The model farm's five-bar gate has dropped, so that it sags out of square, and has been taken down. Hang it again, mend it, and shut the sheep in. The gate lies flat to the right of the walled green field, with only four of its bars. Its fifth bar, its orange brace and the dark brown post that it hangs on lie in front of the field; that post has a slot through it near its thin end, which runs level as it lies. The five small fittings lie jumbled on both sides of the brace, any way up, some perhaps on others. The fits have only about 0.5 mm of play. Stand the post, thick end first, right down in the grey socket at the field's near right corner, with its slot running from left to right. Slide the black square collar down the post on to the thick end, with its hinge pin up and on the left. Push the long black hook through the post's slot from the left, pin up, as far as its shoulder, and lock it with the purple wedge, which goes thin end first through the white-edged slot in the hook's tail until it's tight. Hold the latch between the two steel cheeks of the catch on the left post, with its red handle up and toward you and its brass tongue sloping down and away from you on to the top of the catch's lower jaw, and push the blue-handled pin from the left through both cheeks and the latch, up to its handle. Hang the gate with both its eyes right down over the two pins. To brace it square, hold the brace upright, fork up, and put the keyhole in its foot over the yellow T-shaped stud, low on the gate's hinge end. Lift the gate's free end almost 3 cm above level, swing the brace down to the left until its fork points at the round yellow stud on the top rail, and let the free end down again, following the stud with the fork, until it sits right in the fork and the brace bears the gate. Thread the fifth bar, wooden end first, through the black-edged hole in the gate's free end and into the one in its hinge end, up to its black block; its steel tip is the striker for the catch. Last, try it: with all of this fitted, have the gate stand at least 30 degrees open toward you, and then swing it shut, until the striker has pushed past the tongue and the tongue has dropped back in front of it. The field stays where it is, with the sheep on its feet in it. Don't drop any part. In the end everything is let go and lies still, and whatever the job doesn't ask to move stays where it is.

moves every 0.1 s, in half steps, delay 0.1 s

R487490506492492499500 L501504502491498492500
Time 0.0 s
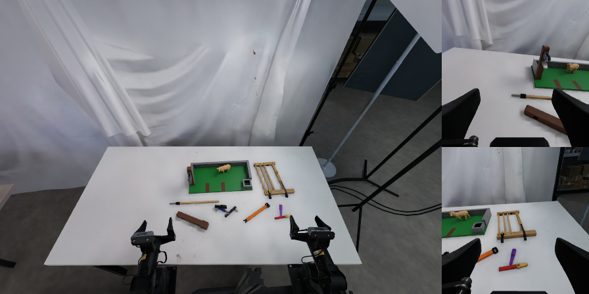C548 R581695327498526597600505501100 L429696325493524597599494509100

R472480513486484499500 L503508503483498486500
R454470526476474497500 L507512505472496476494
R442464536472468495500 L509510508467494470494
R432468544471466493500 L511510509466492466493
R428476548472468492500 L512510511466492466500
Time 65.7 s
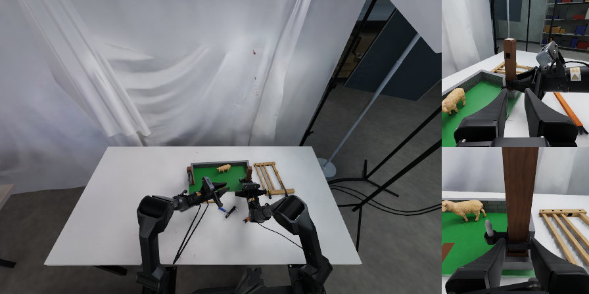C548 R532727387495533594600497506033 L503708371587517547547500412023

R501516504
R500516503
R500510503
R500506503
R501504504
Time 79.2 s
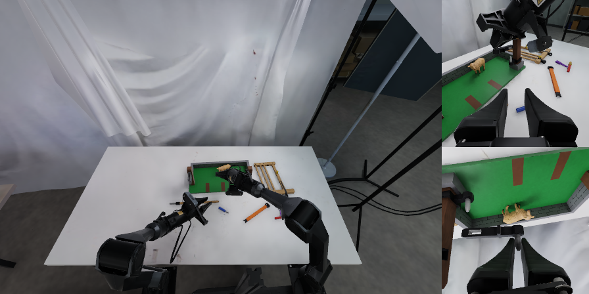C548 R504703389482571568402483492007 L481703349572533561564500423023

R515490506506494485493
R520496502502498490493
R524498501501500492493
R526498499500500494493
R530496498
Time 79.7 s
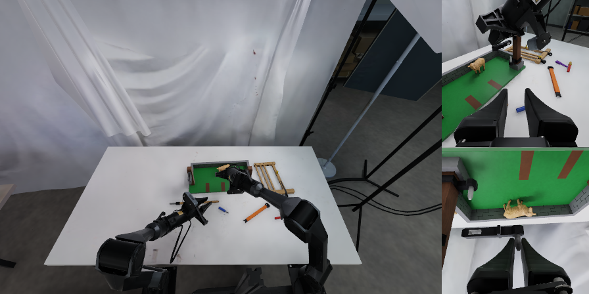C548 R504702390484570569401491487007 L481703349572533561564500424023

R527494501
R518490500
R511490501
R510490499
R510490499
R510490499
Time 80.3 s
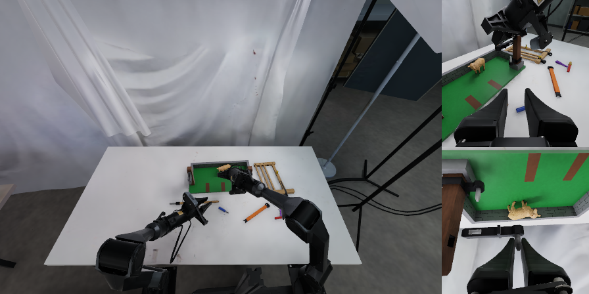C548 R507703390485571569401492487007 L481703349572533561564500424023

R508492501
R506496500
R504498499
hold
hold
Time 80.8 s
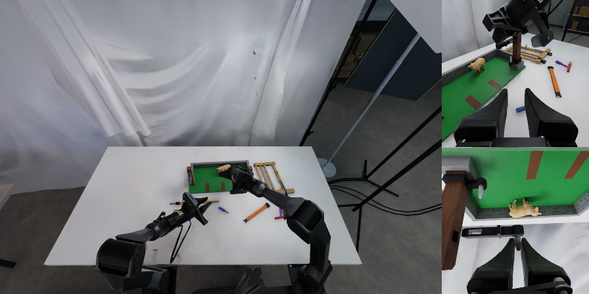C548 R508701390485570570401492487007 L481703349572533561564500424023

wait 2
R506500500497498497493
R508498501
R511498501
R513498500497500500493
R514500498
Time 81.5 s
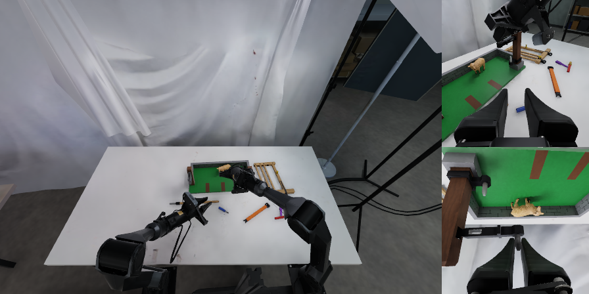C548 R509701391485571569401494485007 L481703349572533561564500424023

R513502497
R512504498
R513502500
R506500500
hold
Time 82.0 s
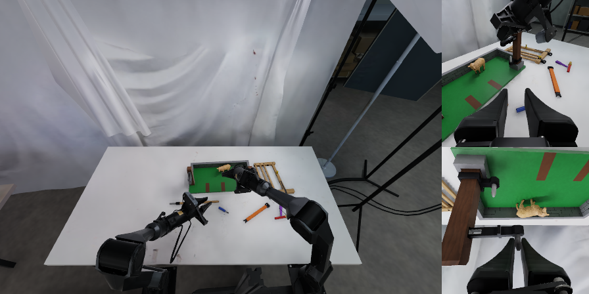C548 R513701390487571569401496485007 L481703349572533561564500424023

R494500500
R494500500
R494498500
R496498498
hold
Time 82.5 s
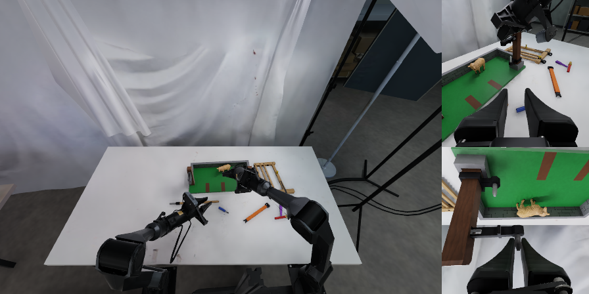C548 R512701391486571569401495485007 L481703349572533561564500424023

hold
hold
R508500501500500500508
R518500500
R527500501
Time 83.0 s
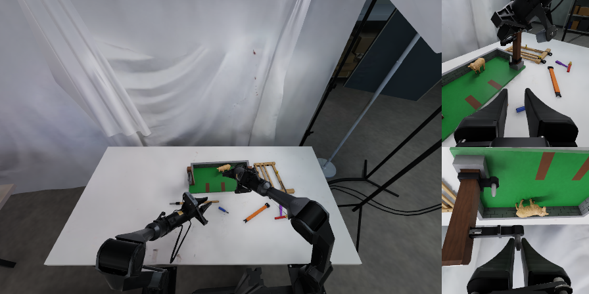C548 R513701390485571569401494485008 L481703349572533561564500424023

R530500501
R528500502
R527502504
R521502503
R521502503
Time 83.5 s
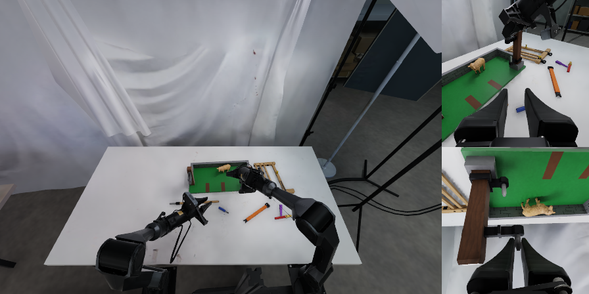C548 R518701390485571569401492486008 L481703349572533561564500424023

R521502503
R517502501
R517502501
R518502503
R515502503
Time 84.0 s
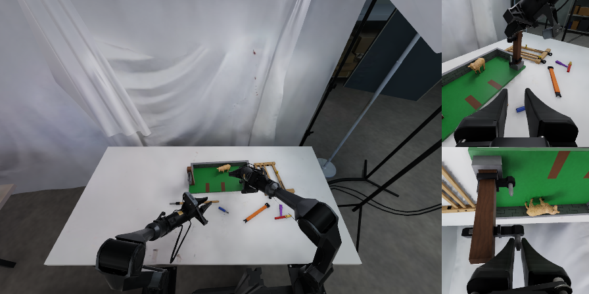C548 R521701390485570570401492486008 L481703349572533561564500424023

R510502502
R507502502
R506502500
R504500502
hold
